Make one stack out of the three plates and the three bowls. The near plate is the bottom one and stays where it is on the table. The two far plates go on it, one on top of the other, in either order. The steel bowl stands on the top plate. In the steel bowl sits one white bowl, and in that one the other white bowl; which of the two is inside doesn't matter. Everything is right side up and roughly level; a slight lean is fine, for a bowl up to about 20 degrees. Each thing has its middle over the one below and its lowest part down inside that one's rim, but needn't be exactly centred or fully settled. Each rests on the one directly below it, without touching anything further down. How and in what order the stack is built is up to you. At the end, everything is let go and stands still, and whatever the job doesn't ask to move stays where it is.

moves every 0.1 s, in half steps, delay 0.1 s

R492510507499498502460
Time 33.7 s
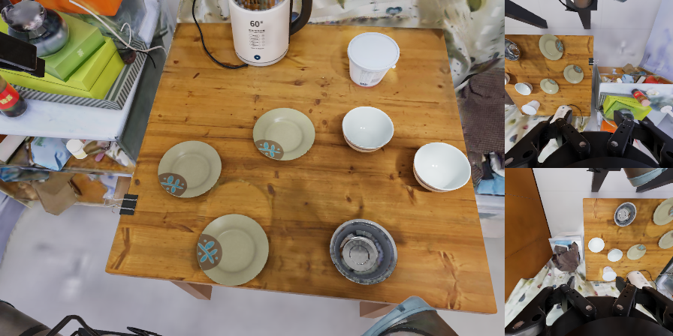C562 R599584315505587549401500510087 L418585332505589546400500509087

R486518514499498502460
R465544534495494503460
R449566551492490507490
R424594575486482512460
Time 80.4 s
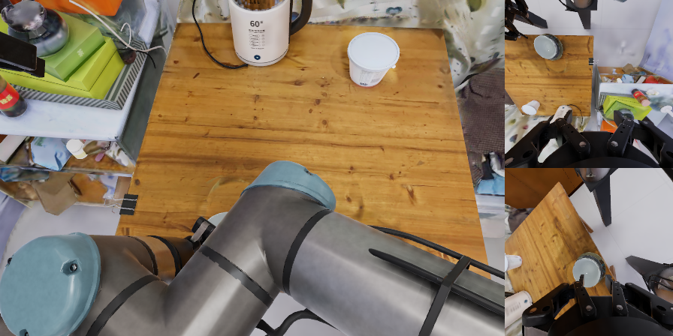C562 R474641280518595526444532423049 L418585332505589546400500509087

hold
hold
hold
hold
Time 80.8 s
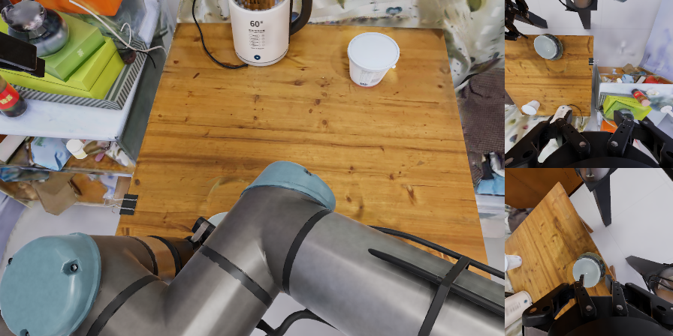C562 R474641280518595526444532423049 L418585332505589546400500509087

done
